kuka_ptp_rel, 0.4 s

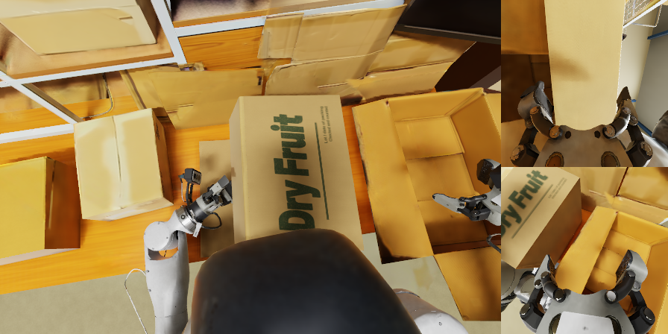R joints 22 48 19 -127 26 -29 68, 253 -438 378, 75 33 -58, 40 -92 -1, 121. L joints 98 -91 -89 -111 -13 4 -62, 358 28 209, 45 -87 17, 2 21 98, 121. Camera 190 13 950, 27 -4 -96, -16 -99 0

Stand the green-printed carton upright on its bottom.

L: PTP_REL {A1 -2.07, A2 7.75, A3 -6.06, A4 -8.51, A5 1.03, A6 10.20, A7 -1.70}
